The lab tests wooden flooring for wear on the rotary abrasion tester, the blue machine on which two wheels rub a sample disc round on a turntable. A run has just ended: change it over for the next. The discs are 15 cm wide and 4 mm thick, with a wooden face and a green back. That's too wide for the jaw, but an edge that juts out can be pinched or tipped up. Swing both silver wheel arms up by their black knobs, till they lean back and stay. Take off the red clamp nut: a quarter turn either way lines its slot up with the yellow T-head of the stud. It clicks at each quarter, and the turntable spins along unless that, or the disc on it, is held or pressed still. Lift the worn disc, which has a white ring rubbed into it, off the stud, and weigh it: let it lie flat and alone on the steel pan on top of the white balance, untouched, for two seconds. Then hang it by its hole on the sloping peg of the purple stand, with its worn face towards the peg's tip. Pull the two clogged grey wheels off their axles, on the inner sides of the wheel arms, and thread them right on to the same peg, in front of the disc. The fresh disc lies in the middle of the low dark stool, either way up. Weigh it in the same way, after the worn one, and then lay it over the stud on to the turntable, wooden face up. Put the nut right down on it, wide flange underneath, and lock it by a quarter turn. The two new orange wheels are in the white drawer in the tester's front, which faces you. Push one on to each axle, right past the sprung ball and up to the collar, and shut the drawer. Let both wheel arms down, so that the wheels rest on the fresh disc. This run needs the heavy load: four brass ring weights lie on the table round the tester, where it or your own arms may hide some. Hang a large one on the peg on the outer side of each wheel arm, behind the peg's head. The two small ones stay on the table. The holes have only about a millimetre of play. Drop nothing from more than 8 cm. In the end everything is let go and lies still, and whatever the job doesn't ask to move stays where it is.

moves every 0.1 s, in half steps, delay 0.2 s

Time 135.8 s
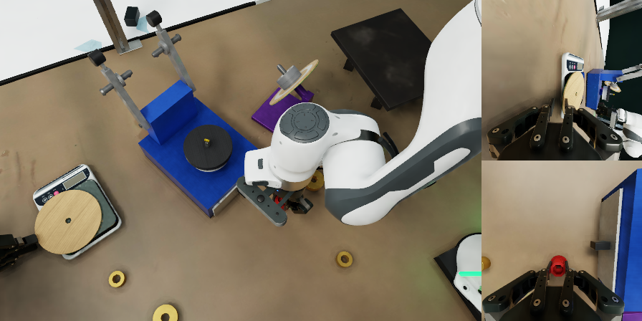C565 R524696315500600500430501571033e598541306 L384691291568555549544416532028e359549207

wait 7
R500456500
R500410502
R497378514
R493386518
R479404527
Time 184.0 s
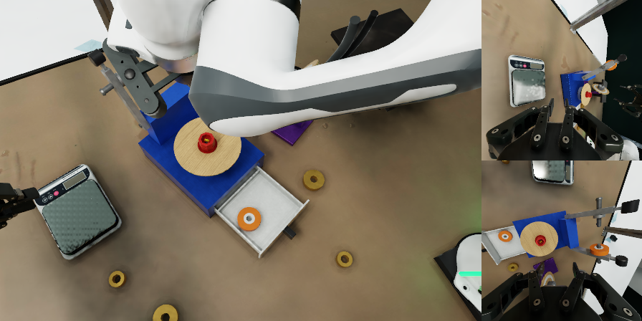C565 R479628347497594534446470579068e595539292 L407645301553566553556426537030e399528177

R536530468482494507500
R534536456480492507500
R538546448480492507500
R525526473488496505500
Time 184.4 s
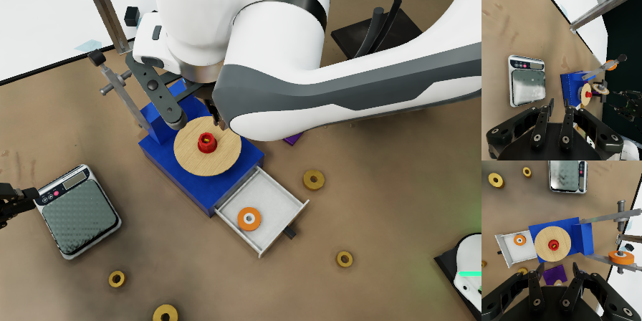C565 R485635339492598519443480580068e599536291 L407645301553566553556426537030e399528177

R523524471488496507500
R530532459484494509500
R542546452481492511500
R527526471490496508500
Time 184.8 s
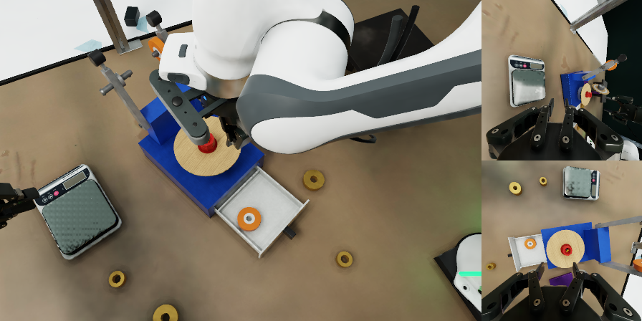C565 R490642331487599507440487579068e604534290 L407645301553566553556426537030e399528177

R521524471488496507500
R528536463484494509500
R538550458481492513500
R534550464479492517500
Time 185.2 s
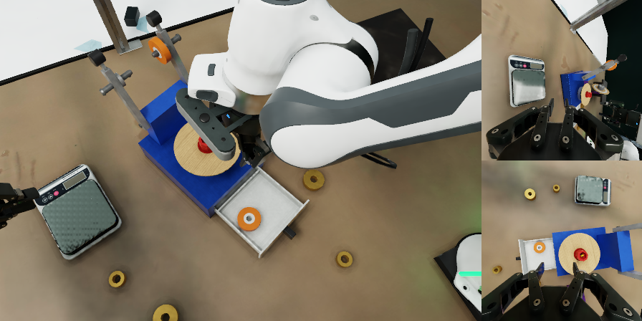C565 R496649323482598496437492577068e607532288 L407645301553566553556426537030e399528177

R526550465475492519500
R519542481481496515500
R515540483481496517500
R511538474477494521500
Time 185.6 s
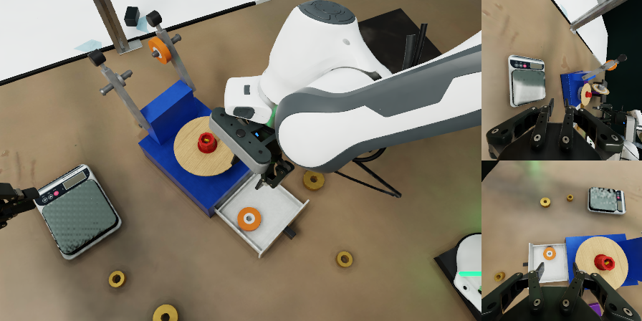C565 R502660316472594479433496574068e609532288 L407645301553566553556426537030e399528177

R513528487483496515500
R510524494485498513500
R507518484483496515500
R513526487481498517500
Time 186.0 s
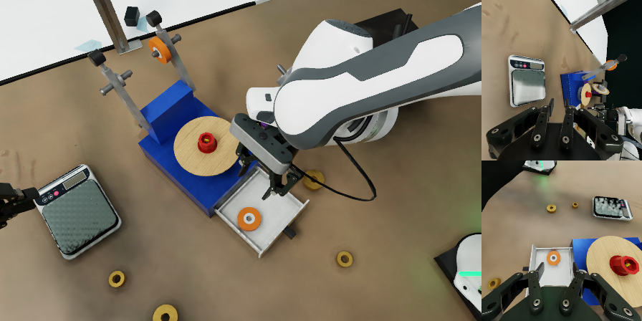C565 R505667312463587466430498572068e606533292 L407645301553566553556426537030e399528177

R510520498490500508500
R502510494494498506500
R502508490494498508500
R508516494490500508500
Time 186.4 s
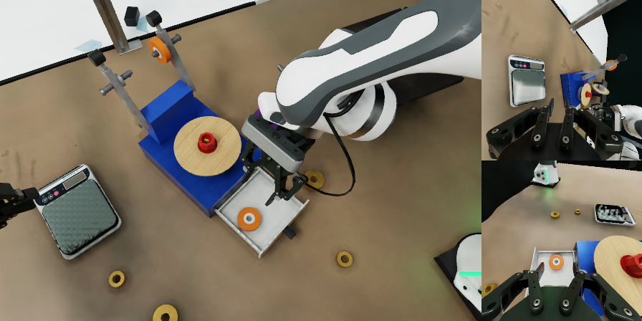C565 R506670310457579457429499570068e605535296 L407645301553566553556426537030e399528177

R510516498490500508500
R506512496492498508500
R504510494494500508500
R506512496494500504500
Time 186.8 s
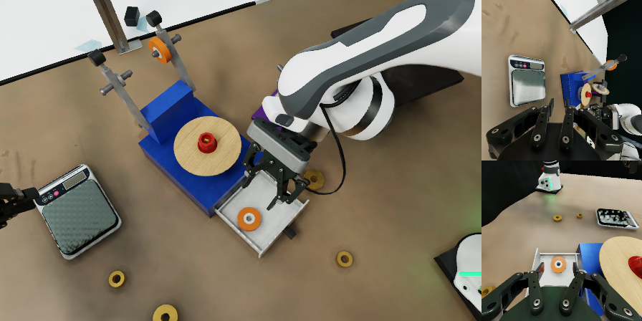C565 R507673308453574451428500569068e604536298 L407645301553566553556426537030e399528177

R506506498
R504502502
hold
R504500502
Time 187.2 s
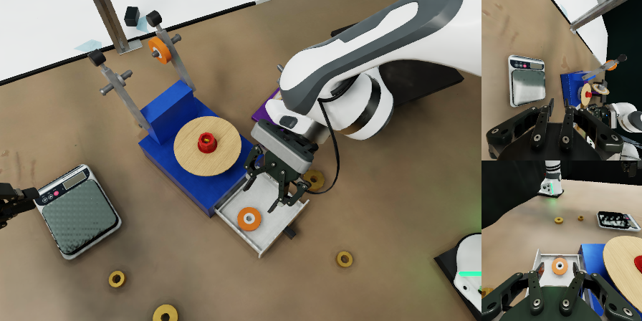C565 R507674307452570448427500569068e603537300 L407645301553566553556426537030e399528177

R504500502
R504500502
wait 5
R492528492
R485554483
R483556485
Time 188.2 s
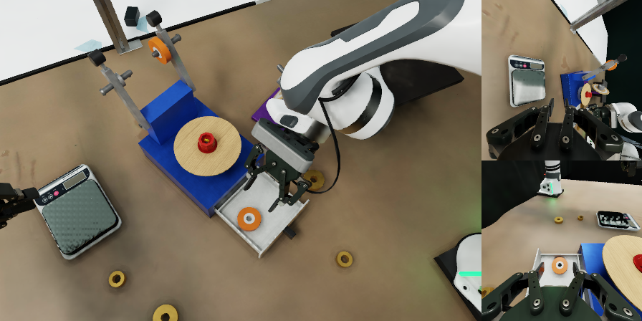C565 R508675307452571448427501569068e602538301 L407645301553566553556426537030e399528177

R482542491
R484526495
R486534489
R486534491
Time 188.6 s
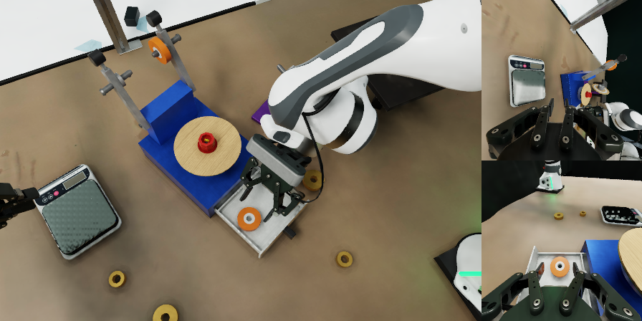C565 R506684305452571448427501569068e597542305 L407645301553566553556426537030e399528177

R488522497
R492514498
R494516496
R492518496
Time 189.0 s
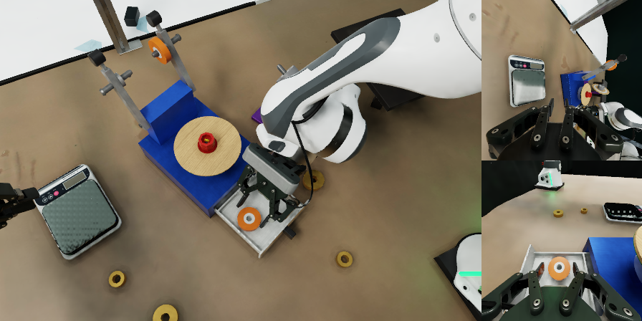C565 R504689303452571448427501569068e593546308 L407645301553566553556426537030e399528177

R492512500
R494510500
R494512498
R494514498
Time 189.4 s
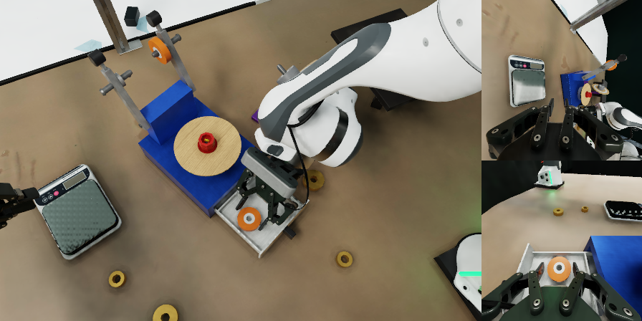C565 R503692302452571448427501569068e592547309 L407645301553566553556426537030e399528177

R494510500502502502460
R496502502502502502460
R498500500500500500460
R500500500500500500460
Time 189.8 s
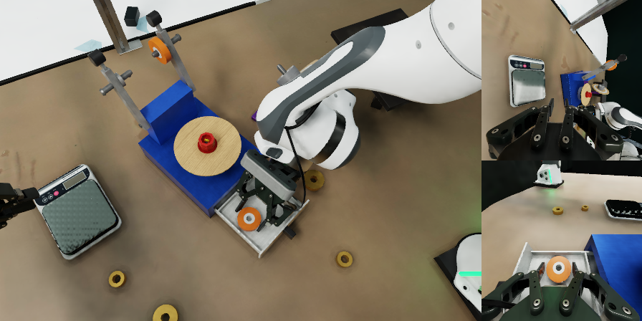C565 R503694302451571449428500569061e591548310 L407645301553566553556426537030e399528177

R498500500500500500460
R498500500500500500460
hold
hold
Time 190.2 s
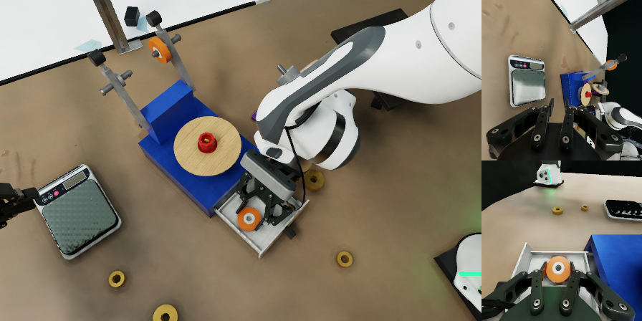C565 R503693302451571449427500569056e591547309 L407645301553566553556426537030e399528177

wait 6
R502470498
R504440496
R508430494
R510434496494504498490
R508440502488510495490
R504458506492506500490
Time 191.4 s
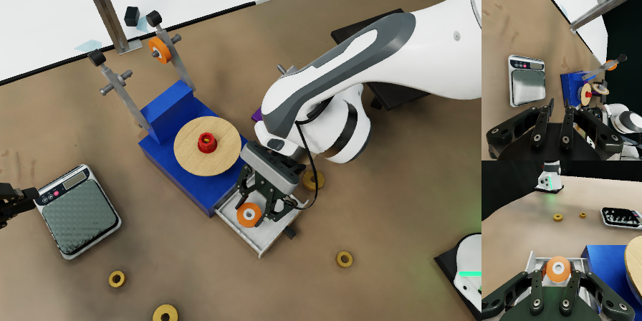C565 R503683301451571449428501569056e596542304 L407645301553566553556426537030e399528177

R502460510486512497490
R499464512476520491490
R495454522478520493490 L528510497490504500471
R497456518482516495490 L558518493482510501471
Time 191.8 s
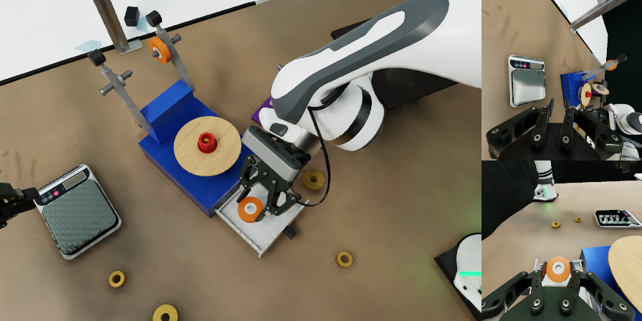C565 R503674303449567447435510575056e601538301 L407645301553566553556426537030e399528178

R498466508482514493490 L572520493478512503473
R500480506488510497490 L538512500488504503483
R500476510490510498490 L536514498488504503493
R500470508486514495490 L552520494484506503500
